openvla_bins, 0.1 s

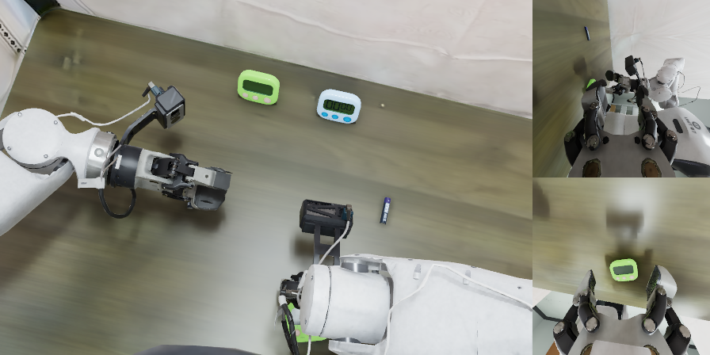R 72 164 963, -8 9 99, 99 14 7, 93. L -62 11 903, 97 20 9, 14 -25 -96, 48. Camera 1044, 0 -28 -96

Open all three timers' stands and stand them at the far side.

127 137 130 127 128 128 200 128 128 128 128 128 128 101
